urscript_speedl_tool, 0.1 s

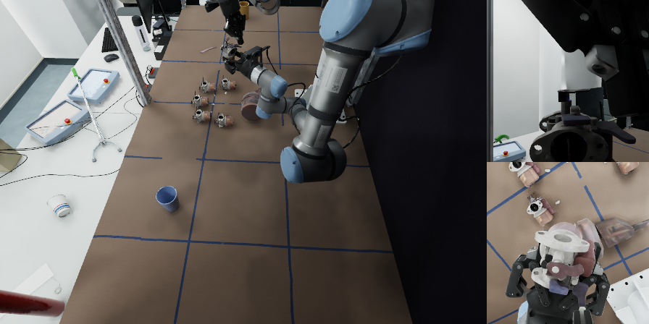R -19 590 1023, 28 94 -19, 54 1 84, 7. L -69 669 1041, -67 0 74, 74 0 67, 66. Camera 1017, -1 83 56, 100 1 0

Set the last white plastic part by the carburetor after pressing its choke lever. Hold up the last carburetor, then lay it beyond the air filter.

speedl(in_tool([-0.001, -0.004, 0.012, 0.00, 0.00, 0.00]), a=5) # right
rq_move(255) # right
speedl(in_tool([0.000, 0.000, 0.000, 0.00, 0.00, 0.00]), a=5) # left
rq_move(179) # left
